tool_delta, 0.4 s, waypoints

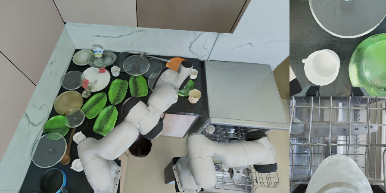R 672 1530 181, -1 100 -1, -8 -1 -100, 67. L 239 1113 663, -3 100 -3, 59 4 81, 34. Camera 1250, -1 88 48, 100 1 0

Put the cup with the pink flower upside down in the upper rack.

R502504511501501503459 L500500500500500500501
